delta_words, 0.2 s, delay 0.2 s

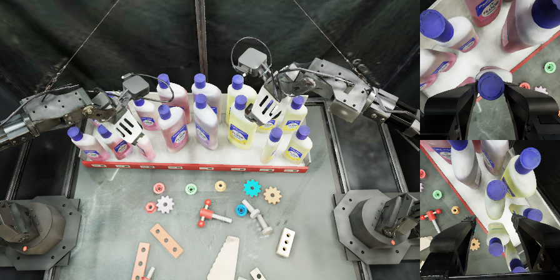R 103 619 389, -37 89 27, 60 0 80, 53. L -217 689 367, 21 95 23, 74 -1 -67, 29. Camera 875, -1 90 44, 100 2 0

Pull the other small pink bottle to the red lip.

R left 14 up 13 away 12 tipaway 1 tipleft 2 open 1 L right 1 near 1 tipaway 1 tipright 1 close 29
